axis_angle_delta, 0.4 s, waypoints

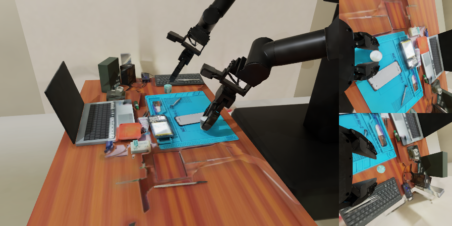R 399 -392 76, 46 -19 -87, -38 -93 0, 69. L 330 -7 41, 46 -14 -87, -29 -96 0, 39. Camera 571 820 555, -11 -87 -48, -99 13 -1

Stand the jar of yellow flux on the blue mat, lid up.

right position: 0.0 0.0 0.0; rotation: -0.02 0.45 -0.89 0.1; gripper: 6.9
left position: 0.5 -0.3 -1.8; rotation: -0.16 -0.98 0.12 0.8; gripper: 2.0
